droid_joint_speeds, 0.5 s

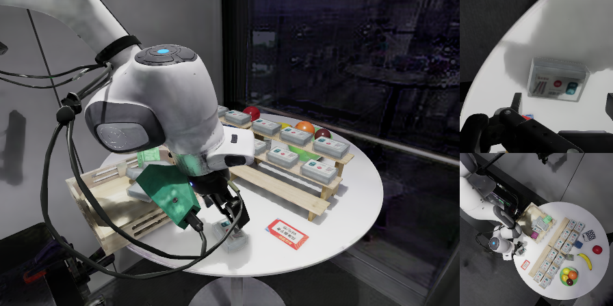R joints -9 4 -12 -148 30 164 -42, 463 -187 77, 26 2 -96, 7 100 4, 83. Camera 200 -490 453, 60 64 -49, 73 -69 -1

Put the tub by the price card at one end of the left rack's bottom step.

[0.03, 0.07, 0.01, -0.03, -0.20, 0.14, 0.38, 0.00]
